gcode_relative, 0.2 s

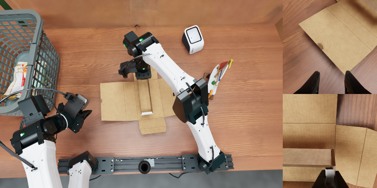R 395 17 91, 2 1 -100, 100 8 2, 9. L 209 241 178, 51 -41 -76, -61 -80 1, 27. Camera 60 30 793, 33 -1 -95, -3 -100 0

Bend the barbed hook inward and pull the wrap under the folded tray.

T1 G91 G1 X0.0 Y-0.1 Z-0.6 A0.0 B0.0 C0.0 S5.1
T2 G91 G1 X0.5 Y0.0 Z0.9 A0.2 B-0.2 C0.2 S28.0
